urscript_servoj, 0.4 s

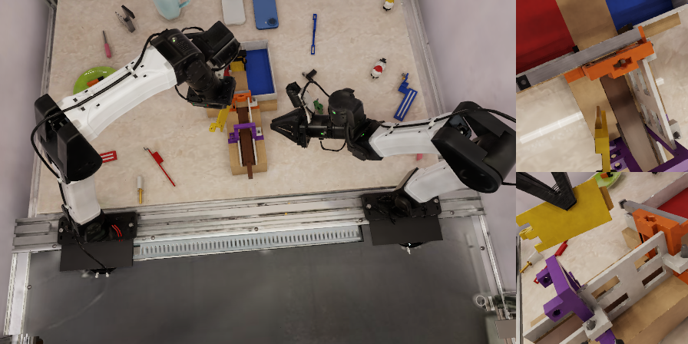R joints 44 85 22 42 -28 20, 211 -83 109, 26 91 -31, 78 -39 -49, 15. L joints -53 115 109 -71 5 -38, 256 46 152, 6 -23 -97, -27 -94 20, 4. Camera -143 -11 912, 28 -2 -96, -8 -100 0
servoj([0.7752, 1.4872, 0.3915, 0.7326, -0.4902, 0.3541]) # right
rq_move(215) # right
servoj([-0.9168, 2.0082, 1.9000, -1.2391, 0.0881, -0.6563]) # left
rq_move(245) # left

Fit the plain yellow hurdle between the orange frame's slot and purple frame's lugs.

servoj([0.7733, 1.4826, 0.3907, 0.7369, -0.4911, 0.3546]) # right
rq_move(216) # right
servoj([-0.9485, 2.0352, 1.8074, -1.1913, -0.0452, -0.6990]) # left
rq_move(255) # left
